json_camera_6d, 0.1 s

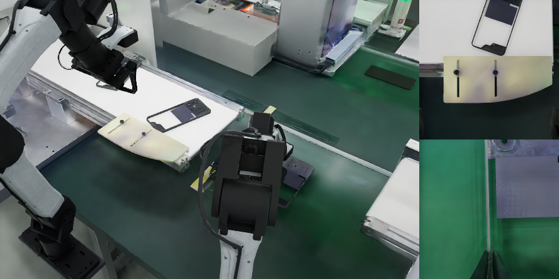R 146 111 1049, 26 39 88, 81 41 -42, 3. L -208 -132 918, 29 42 86, 80 39 -45, 98. Camera 822, 0 -74 -67
{"right": {"position": [0.146, 0.111, 1.049], "rotation": [0.529, -0.822, 0.211, 0.807, 0.411, -0.424], "gripper": 0.003}, "left": {"position": [-0.208, -0.132, 0.918], "rotation": [0.526, -0.821, 0.223, 0.801, 0.390, -0.454], "gripper": 0.098}}

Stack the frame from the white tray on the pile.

{"right": {"position": [0.145, 0.122, 1.059], "rotation": [0.533, -0.816, 0.226, 0.802, 0.401, -0.443], "gripper": 0.000}, "left": {"position": [-0.208, -0.132, 0.918], "rotation": [0.526, -0.821, 0.223, 0.801, 0.390, -0.454], "gripper": 0.098}}
